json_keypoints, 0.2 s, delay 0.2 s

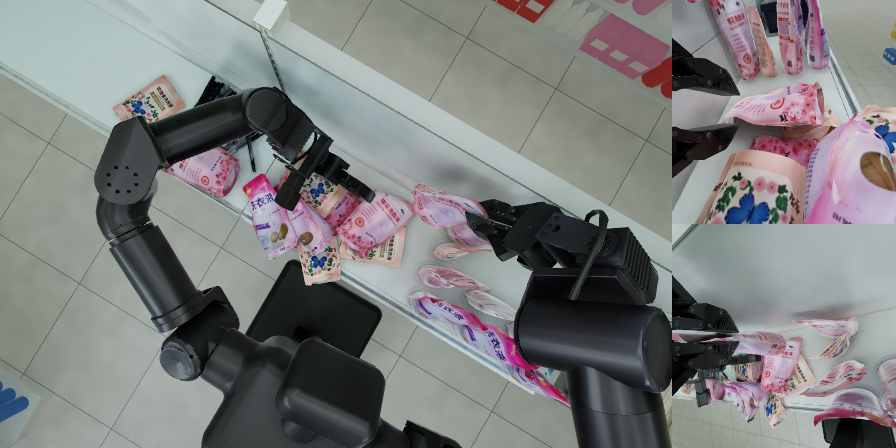R 444 -81 359, 13 42 -90, -98 17 -7, 10. L 423 105 92, 4 -72 -69, 9 69 -72, 38. Camera 265 93 989, 7 4 -100, 51 -86 0
{"right": {"points": [428.2, -131.7, 466.6, 459.3, -83.5, 360.1, 429.5, -78.5, 358.0]}, "left": {"points": [418.5, 191.9, 174.9, 425.8, 125.1, 71.4, 420.7, 85.3, 112.7]}}

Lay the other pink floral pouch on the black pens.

{"right": {"points": [428.1, -131.7, 466.4, 454.1, -82.8, 359.5, 434.4, -79.4, 358.1]}, "left": {"points": [422.6, 175.4, 158.3, 429.3, 109.5, 54.1, 424.5, 69.0, 95.7]}}
